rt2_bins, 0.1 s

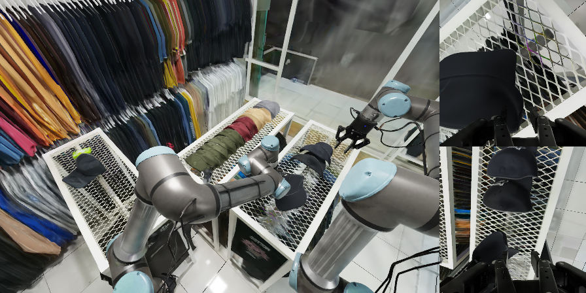R 566 -469 300, -13 29 -95, -49 -85 -19, 41. L 506 -162 89, 1 -15 -99, -21 97 -15, 40. Camera -61 62 955, 69 4 -72, 4 -100 -2

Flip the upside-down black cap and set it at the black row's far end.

0 128 128 128 128 128 128 138 128 128 128 128 128 128 255
